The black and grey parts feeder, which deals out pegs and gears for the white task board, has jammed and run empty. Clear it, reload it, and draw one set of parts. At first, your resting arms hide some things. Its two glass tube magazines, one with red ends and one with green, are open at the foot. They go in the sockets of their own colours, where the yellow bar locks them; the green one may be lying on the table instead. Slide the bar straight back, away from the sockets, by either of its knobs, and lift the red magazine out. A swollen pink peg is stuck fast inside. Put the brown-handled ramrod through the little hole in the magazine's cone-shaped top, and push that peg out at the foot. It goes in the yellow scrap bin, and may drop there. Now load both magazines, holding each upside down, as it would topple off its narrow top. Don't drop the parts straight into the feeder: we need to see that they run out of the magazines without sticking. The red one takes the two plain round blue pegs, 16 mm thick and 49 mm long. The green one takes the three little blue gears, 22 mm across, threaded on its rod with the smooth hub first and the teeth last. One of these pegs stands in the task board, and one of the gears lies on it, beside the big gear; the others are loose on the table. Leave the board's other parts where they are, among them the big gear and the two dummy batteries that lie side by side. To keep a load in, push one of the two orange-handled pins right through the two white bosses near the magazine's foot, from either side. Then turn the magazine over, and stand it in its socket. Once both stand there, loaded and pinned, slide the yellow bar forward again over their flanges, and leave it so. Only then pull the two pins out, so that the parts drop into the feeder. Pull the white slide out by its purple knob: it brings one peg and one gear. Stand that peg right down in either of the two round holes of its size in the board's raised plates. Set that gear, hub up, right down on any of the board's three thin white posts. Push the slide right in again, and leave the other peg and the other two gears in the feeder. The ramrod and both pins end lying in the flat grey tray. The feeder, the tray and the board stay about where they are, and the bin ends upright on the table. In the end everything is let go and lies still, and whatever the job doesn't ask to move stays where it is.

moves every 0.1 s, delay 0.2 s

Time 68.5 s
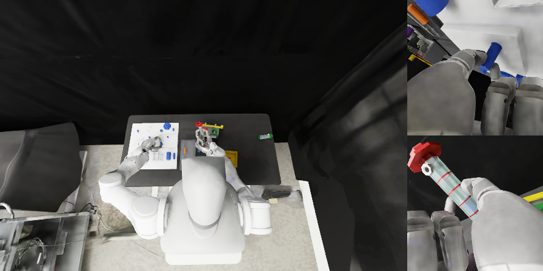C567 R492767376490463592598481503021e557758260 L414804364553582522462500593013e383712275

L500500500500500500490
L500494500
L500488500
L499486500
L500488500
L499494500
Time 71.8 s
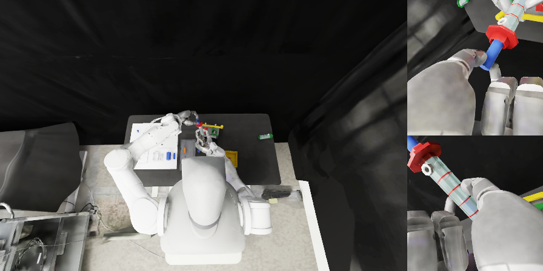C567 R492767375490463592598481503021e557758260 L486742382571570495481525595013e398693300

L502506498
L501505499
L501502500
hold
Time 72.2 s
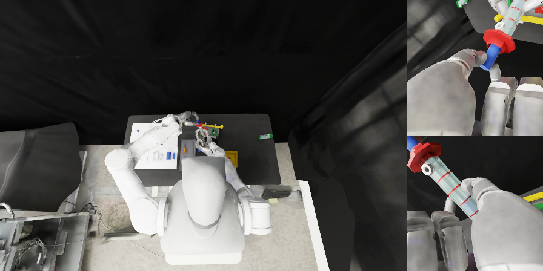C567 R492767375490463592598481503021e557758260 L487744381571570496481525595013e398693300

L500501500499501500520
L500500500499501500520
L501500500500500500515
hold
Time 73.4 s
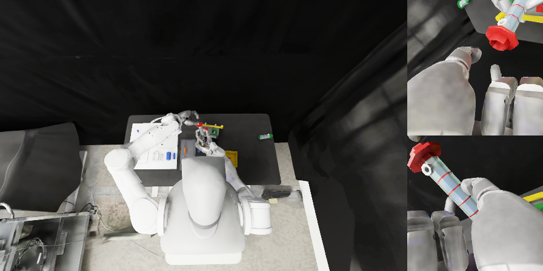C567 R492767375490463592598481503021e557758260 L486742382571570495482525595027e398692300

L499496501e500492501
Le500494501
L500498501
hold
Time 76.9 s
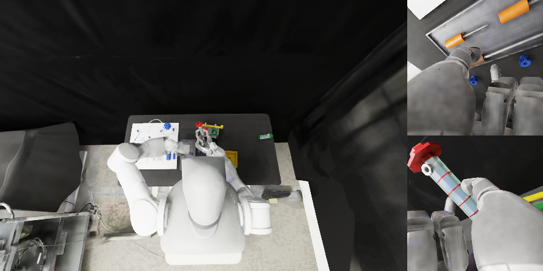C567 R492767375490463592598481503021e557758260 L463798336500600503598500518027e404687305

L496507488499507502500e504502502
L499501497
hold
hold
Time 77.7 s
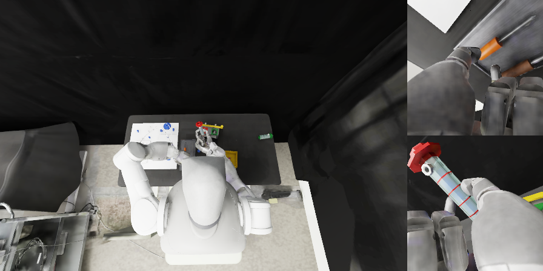C567 R492767375490463592598481503021e557758260 L460807324495600500600505495026e409690308

L499508500e515500507
L500507499e517498508
L501503501
L500504500
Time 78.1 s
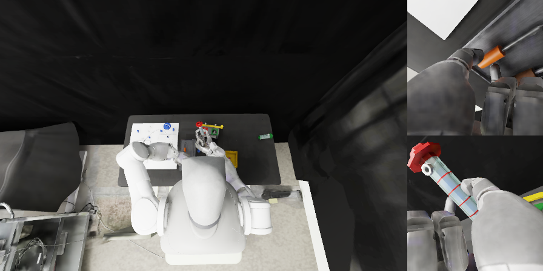C567 R492767375490463592598481503021e557758260 L459810324495600500600505496020e412691309

L500505500
L501503500e508500503
Le507498503
L501500501500500500481
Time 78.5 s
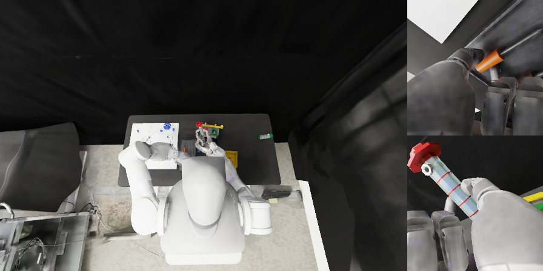C567 R492767375490463592598481503021e557758260 L459812324495600500600505496020e414692310

L500500500499499500481
L500500499499500500489
L500500500500500500489
L500500500500500500489
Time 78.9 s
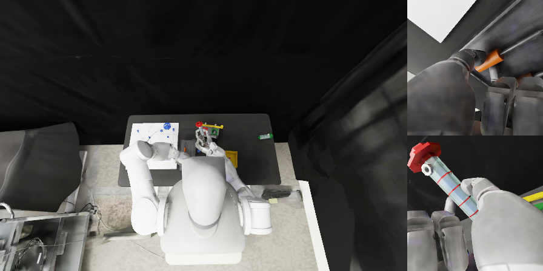C567 R492767375490463592598481503021e557758260 L459812324495600499600505496013e416691310

L500494500
L500488500
L499486500
L499488501
L500494501e504492502
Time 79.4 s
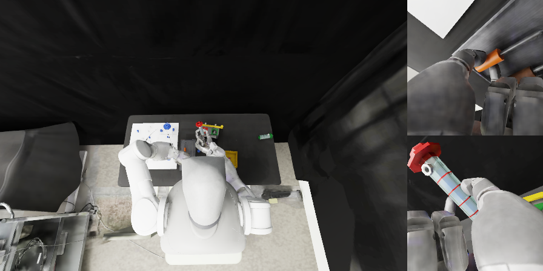C567 R492767375490463592598481503021e557758260 L459809324495600499600505496013e415689311

Le505496502
hold
hold
hold
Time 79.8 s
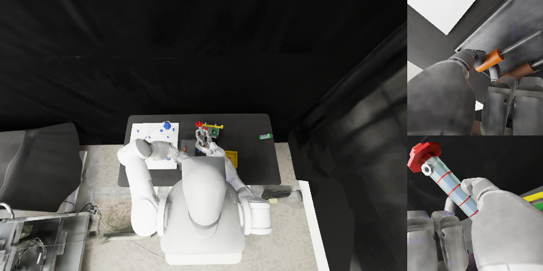C567 R492767375490463592598481503021e557758260 L459807324495600499600505496013e416686311

R505497493503500499490e506501494
R515488472512500498490e519501477
R522478446521498497490e533499460
R519472427525495496490e540494453
R511471426523494497490e537490457
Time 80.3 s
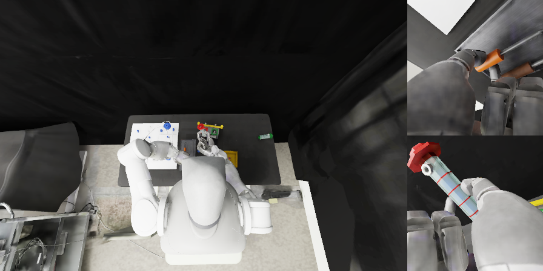C567 R496762367489451586598480500021e562758254 L459807324495600499600505496013e416686311

R504480448514495499490e524491472
R501494479505497499490e509496489
R501500496
hold
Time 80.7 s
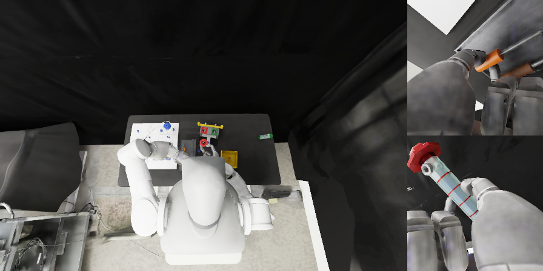C567 R500752343482430569597476501021e574755239 L459807324495600499600505496013e416686311

hold
hold
L501500500e499500500
L504499502500497499490e499500500
L507498504500494498490e498500499
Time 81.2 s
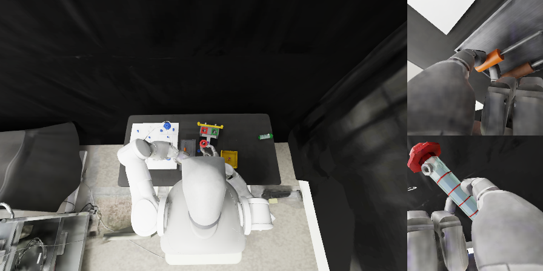C567 R500752342481430569597476502021e575755239 L459807324495600499600505496013e415686311

L512496506500491496490e498501499
L515495508499489495490e497502499
L518493511498487495490e497502499
L520492513498484494490e496502498
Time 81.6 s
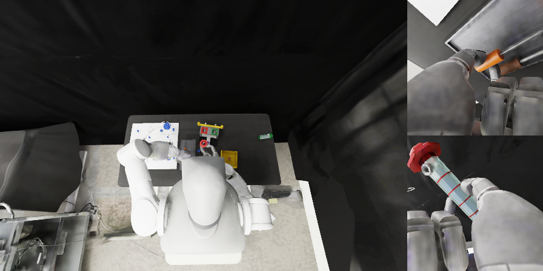C567 R500752342481430569597476502021e575755239 L463805326499600499600501506013e415686310

L521490515498482493490e496503498
L522489517497480493490e495503498
L522487520496478492490e495503498
L520486521495477492490e494503497
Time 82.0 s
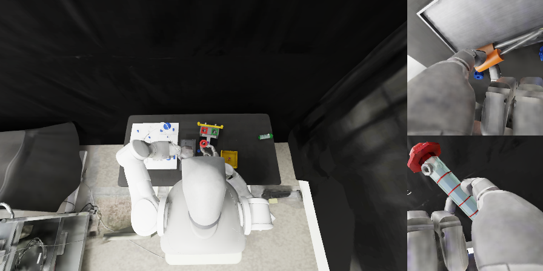C567 R500752342481430569597476502021e575755239 L472801332510599496595492531013e413687310

L519484523494476492490e494503497
L517483524493475491490e494504497
L515483525492474490490e493504496
L512483525491474491490e493504496
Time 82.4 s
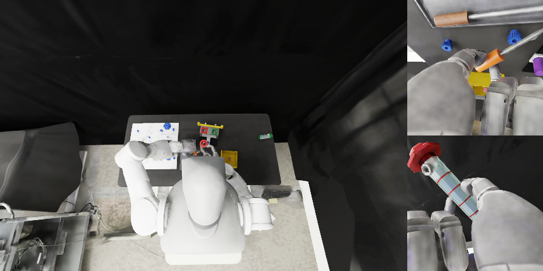C567 R500752342481430569597476502021e575755239 L481794342524597494576485563013e411689309

L510483525489473491490e493504496
L507483524487473490490e493504496
L504483522486474489490e493504496
L503484521485475489490e493504495
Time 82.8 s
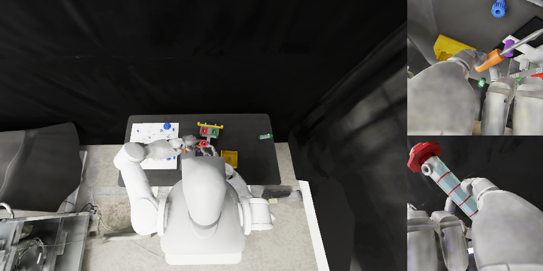C567 R500752342481430569597476502021e575755239 L487787353541591493542488590013e408690307

L502484519484475489490e493504495
L500484516483476488490e492503495
L500485513481478488490e492503495
L500485511480479487490e493503495
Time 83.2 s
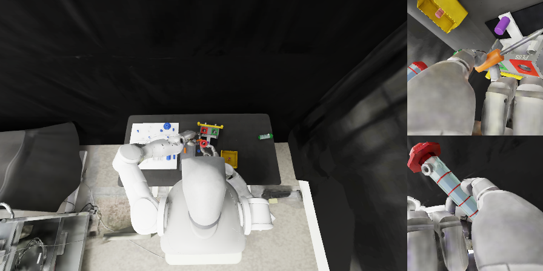C567 R500752342481430569597476502021e575755239 L488779362559580492504507600013e405692305

L501484509480480486490e492503495
L501483507480482487490e492503494
L502483504480484486490e493503494
L503481503481485485490e493502494
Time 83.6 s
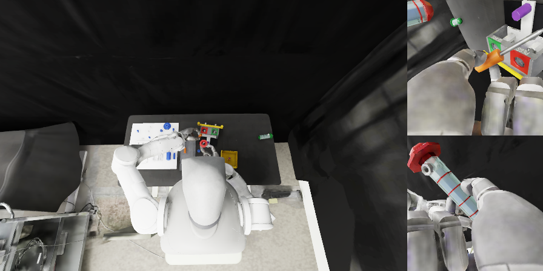C567 R500752342481430569597476502021e575755239 L489772366576564491478539590013e402693303

L504480502481487485490e493502495
L504478501481489485490e493502495
L505477500482490485490e494502495
L505477500483492485490e494502495
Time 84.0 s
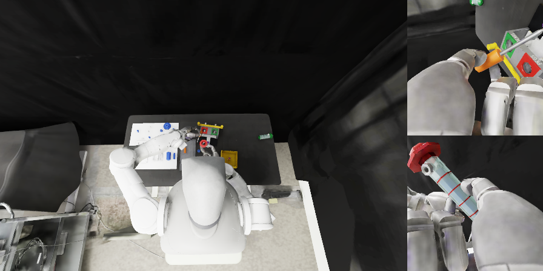C567 R500752342481430569597476502021e575755239 L491763368590542493473568568013e399694301

L505476500484493485490e494502495
L504475500486494486490e494502495
L504475500487495486490e495502495
L503476500488496487490e496501496
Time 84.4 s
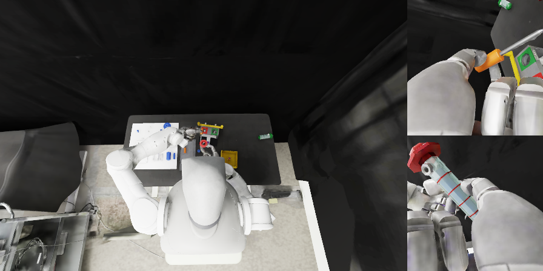C567 R500752342481430569597476502021e575755239 L493753368598519497484588545013e397695299

L503478500490497488490e496501496
L502479500491498489490e496501497
L501481499492498490490e497501497
L501483500494498492490e497500497
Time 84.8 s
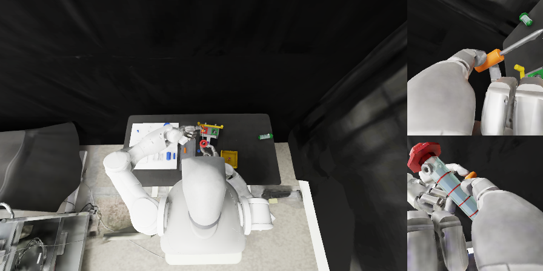C567 R500752342481430569597476502021e575755239 L495742368600500501500596529013e395695297

L501487500496499494490e498500498
L500491500497500495490e499501499
L500495500498500497490e499501499
Le499500499
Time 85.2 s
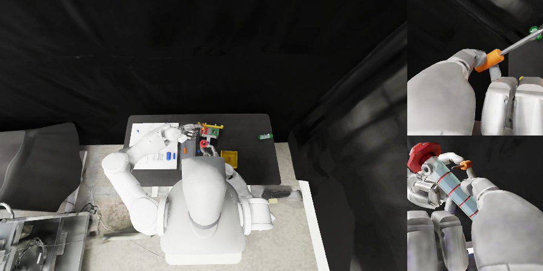C567 R500752342481430569597476502021e575755239 L495736368599489503510597521013e394695296

hold
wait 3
L500500494501501500490
L502501488502502501490
L502501487502502501490
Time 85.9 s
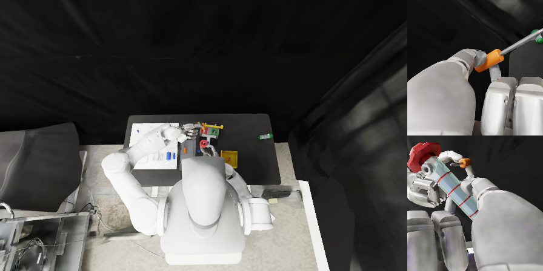C567 R500752342481430569597476502021e575755239 L495735367599487503512597520013e393695296

L501501489502501500490
L500501492
L500502494e498493500
L500502494e499492500
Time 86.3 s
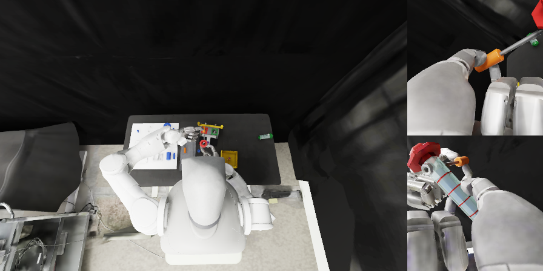C567 R500752342481430569597476502021e575755239 L496735362599488501512597522013e392695294

L500499493
L500501491
L500502490
L500503489
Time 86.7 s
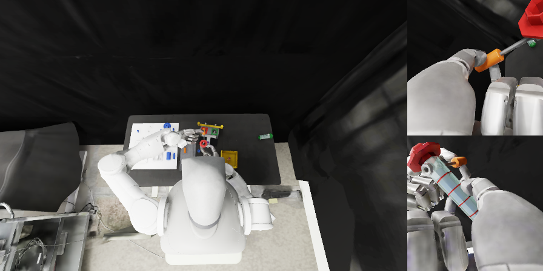C567 R500752342481430569597476502021e575755239 L496736359599488501511597522013e391693293

L500503489
L500501494
L500501494
L500502492
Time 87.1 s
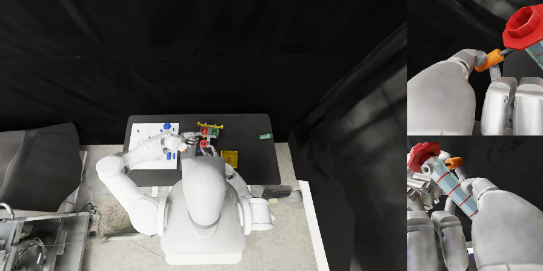C567 R500752342481430569597476502021e575755239 L496737354599488501512597522013e389693292

L500502492
L500502494
L500502494
L500501494
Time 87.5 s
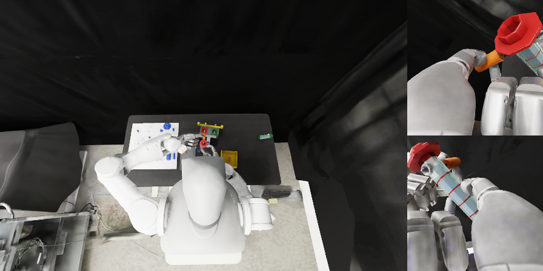C567 R500752342481430569597476502021e575755239 L496738352599488501512597522013e388693290

L500501495
L500501498
hold
L500500500500500500517
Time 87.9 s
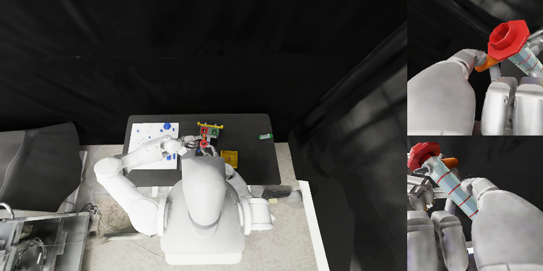C567 R500752342481430569597476502021e575755239 L496738349599488501512597522013e387693290

L500500500500500500517
L500500500500500500513
hold
hold
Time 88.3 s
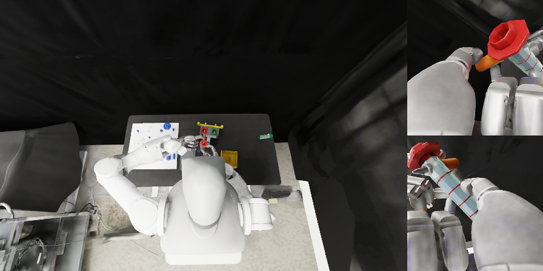C567 R500752342481430569597476502021e575755239 L496738349599488501512597522024e387693290

hold
hold
L498500501
L496500501
L495500501
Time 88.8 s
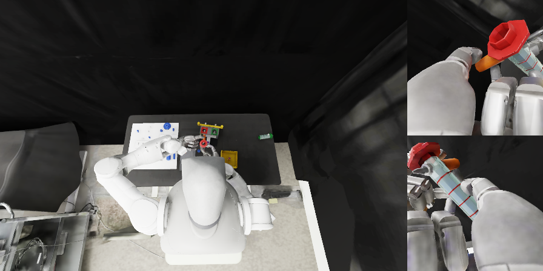C567 R500752342481430569597476502021e575755239 L496738349599488501512597522025e387693289

L496500501
L496500501
L496501501
L496501501
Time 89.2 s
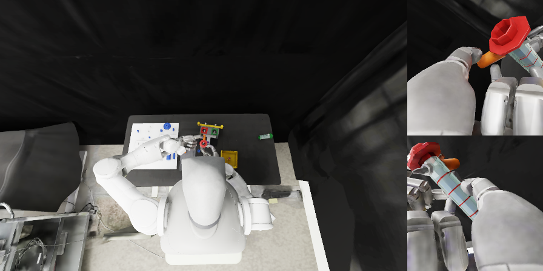C567 R500752342481430569597476502021e575755239 L494738350599488501512597522025e386693289

L497500501
L497500501
L497500500
L496500501
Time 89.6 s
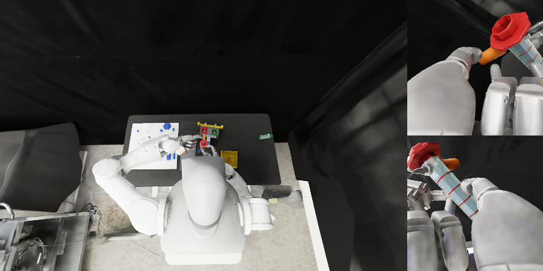C567 R500752342481430569597476502021e575755239 L493738350599488501512597522025e386693288

L496500501
L497501501
L497501501
L497500500
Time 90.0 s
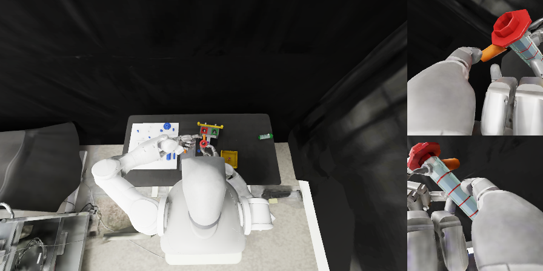C567 R500752342481430569597476502021e575755239 L492738351599488501512597522025e385693288

hold
hold
hold
hold
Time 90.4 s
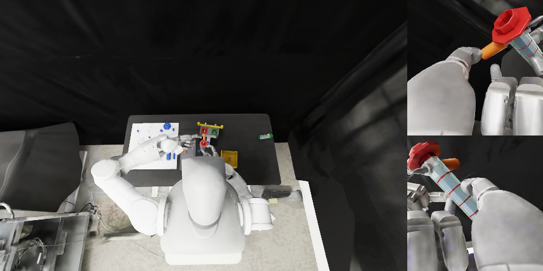C567 R500752342481430569597476502021e575755239 L491738351599488501512597522025e385693287

L500500501501500500500e500500500
L500501503503501501500e501501501
L499501506504501502500e502503502
L499501509506501503500e502504502
L499502512508501504500e503505503
L498502515510501505500e504507503
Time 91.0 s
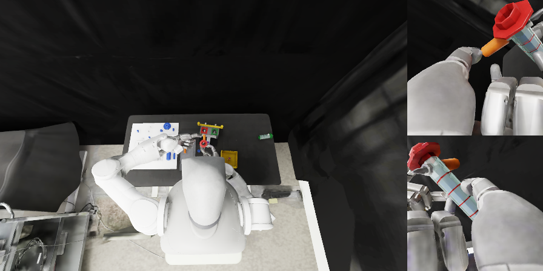C567 R500752342481430569597476502021e575755239 L490739353600490499510596527025e386693288

L497503517512501506500e504508503
L496504520513501506500e505509504
L495504523514500507500e506510504
L493505524514500508500e506511504
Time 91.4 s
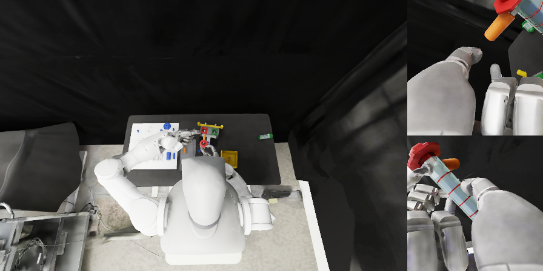C567 R500752342481430569597476502021e575755239 L489740360600499497502591542025e387696289

L491506527515500509500e507513504
L489508528515499510500e507514503
L487510529514498511500e508514503
L484511530514498511500e508515502
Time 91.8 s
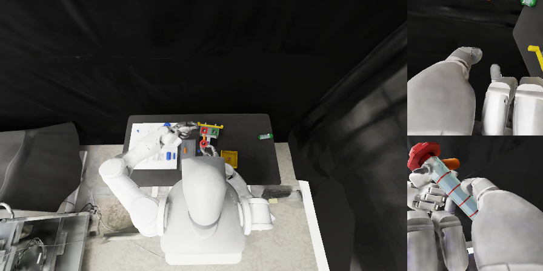C567 R500752342481430569597476502021e575755239 L485742371599513498491578562025e390701291

L480512530514497512500e508516501
L477514530514496513500e508516501
L474517530512496513500e509517500
L472518528511495514500e510518500
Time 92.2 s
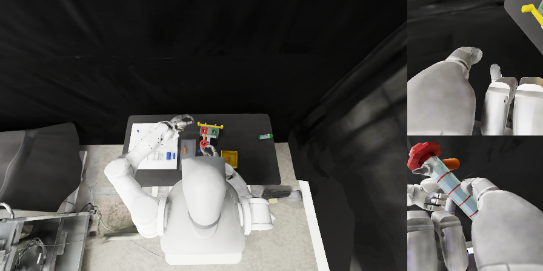C567 R500752342481430569597476502021e575755239 L477747385595530507475560576025e393708291

L469522525510494515500e509517498
L465525523508494515500e510517498
L464527520506494514500e510517497
L462530516505494515500e510517496
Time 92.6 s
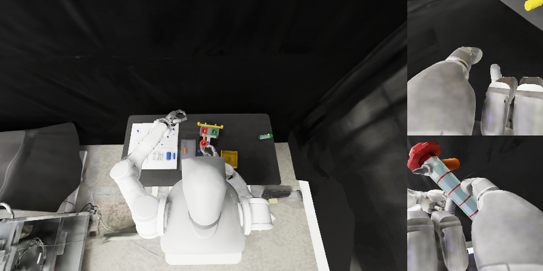C567 R500752342481430569597476502021e575755239 L463755397585549521457539582025e397715291

L461532512504494515500e509517495
L460534508502494514500e509516495
L460535503500494514500e509515495
L461537499499494514500e509515494
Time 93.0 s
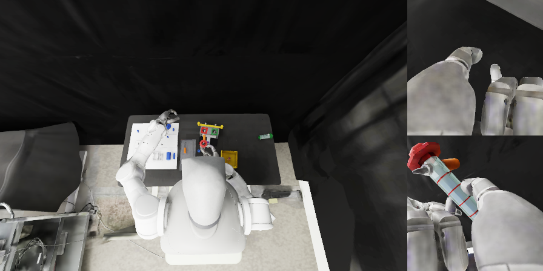C567 R500752342481430569597476502021e575755239 L446768404569565533443521579025e401722289

L463537495498495514500e508514494
L465536492497495512500e508513494
L467535490496496511500e507511494
L471533487496497511500e506510494
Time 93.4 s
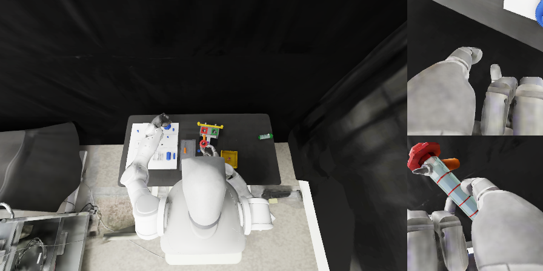C567 R500752342481430569597476502021e575755239 L428783403551578537433509574025e405728287

L474530486496497509500e506509494
L477527487496497508500e505508495
L482523488496498507500e505507496
L486518489497498505500e504506496
